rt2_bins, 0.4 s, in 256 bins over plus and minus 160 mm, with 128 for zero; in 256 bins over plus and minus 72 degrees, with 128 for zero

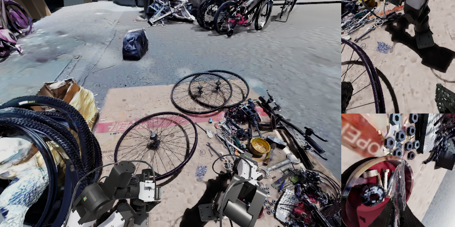R 36 -405 80, -48 -43 -77, -61 -46 64, 6. L 63 58 275, 13 -77 -62, -94 9 -32, 93. Camera -119 8 894, 69 -5 -72, -9 -100 -2

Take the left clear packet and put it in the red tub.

0 128 127 128 128 128 128 255 128 128 128 128 128 128 0
